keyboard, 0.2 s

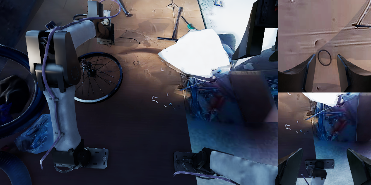R 285 247 204, 2 87 49, 100 2 -6, 87. L -182 541 546, 6 76 65, 100 0 -8, 41. Camera 559, -1 92 39, 100 1 0

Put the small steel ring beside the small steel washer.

L> r1 x41
